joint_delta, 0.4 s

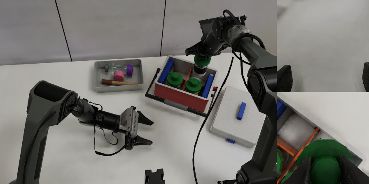R joints 5 109 -88 -2 50 -2, 465 -275 180, 38 2 -92, 13 -99 3, 28. L joints -28 133 -56 79 -61 -19, 246 -53 36, -16 -89 -42, -98 18 1, 71. Camera -211 34 919, 58 -6 -81, -10 -99 0

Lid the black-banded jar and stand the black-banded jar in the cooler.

R497531563506413497472 L500500500500500500501
